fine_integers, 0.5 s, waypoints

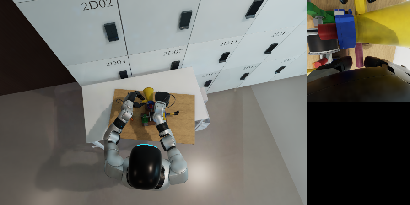R 406 -31 108, 0 18 -98, 99 13 3, 20, tips -26 72 134, -26 98 126, -55 42 57. L 393 61 133, 9 -86 -50, 96 20 -17, 19, tips 25 68 127, 30 97 126, 56 43 50. Camera -14 -21 1181, 36 2 -93, 8 -100 1
40596,-3100,10799,-19866,-22681,-2097,2023,-2639,7165,13432,-2624,9777,12632,-5543,4183,5674,39266,6082,13302,13375,18257,-9611,1948,2523,6772,12741,3018,9669,12595,5629,4256,5003

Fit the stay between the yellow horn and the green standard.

38913,-6422,13736,-19887,-21885,-2903,2638,-2630,7223,13417,-2601,9705,12611,-5542,4184,5668,38322,11248,14499,13129,18636,-9190,2660,2512,6808,12733,3008,9636,12586,5628,4256,4999
